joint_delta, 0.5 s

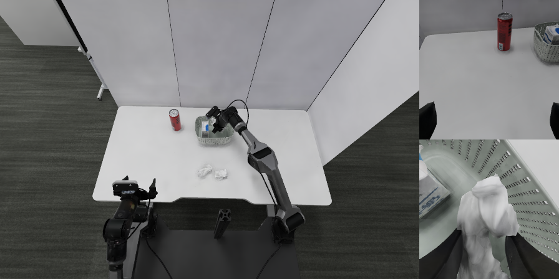R joints 31 148 -139 -2 64 -24, 513 -8 74, 32 19 -93, 79 -59 15, 36. L joints 3 -1 -30 -1 62 4, 109 301 261, 88 -2 -48, -4 -100 -4, 100. Camera -167 36 1069, 51 0 -86, 4 -100 2

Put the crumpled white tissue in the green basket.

R497528494498494503495
